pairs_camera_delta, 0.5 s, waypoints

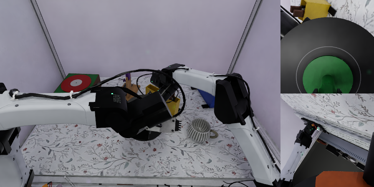R 10 93 653, -70 70 -14, 71 71 1, 20. L 17 88 547, 24 7 97, -9 99 -5, 20. Camera 654, -2 -76 -65

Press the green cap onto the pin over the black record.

R: position x=+2 y=-3 z=+1 rotation rx=+0.4 ry=+0.4 rz=+0.3 grip=-20 | L: position x=+2 y=-2 z=-3 rotation rx=+0.4 ry=+0.0 rz=+0.1 grip=-20
